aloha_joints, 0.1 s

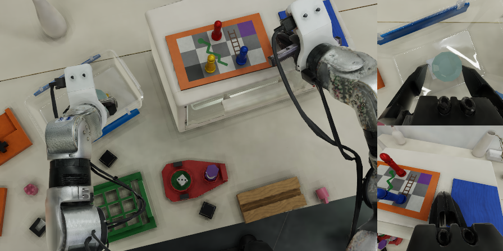R joints -81 -63 27 23 74 68 0, 419 -195 194, 74 23 -63, 29 -96 -1, 0. L joints -80 25 -18 57 -46 64 17, 431 143 26, 49 0 -87, -1 -100 0, 62. Camera 142 16 819, 25 -5 -97, -21 -98 0
[-1.397, 0.433, -0.309, 0.992, -0.805, 1.122, 0.291, 0.77, -1.414, -1.093, 0.467, 0.404, 1.290, 1.181, 0.001, 0.00]

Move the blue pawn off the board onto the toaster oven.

[-1.397, 0.474, -0.236, 0.847, -0.876, 1.263, 0.403, 0.78, -1.389, -1.074, 0.459, 0.377, 1.306, 1.174, -0.041, 0.00]
